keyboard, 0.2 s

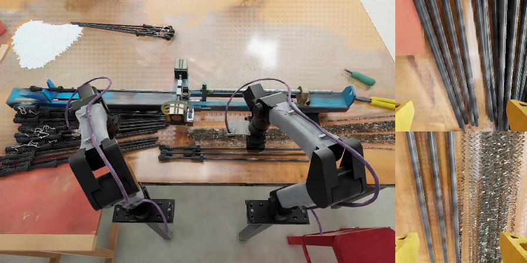R 189 761 409, -5 99 11, 2 -11 99, 67. L -305 749 410, -7 98 17, 0 -17 99, 76. Camera 854, 0 87 50, 100 0 0

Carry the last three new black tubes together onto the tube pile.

R> d30 f2 s1 k1 e1 L> d27 f3 k1 e1
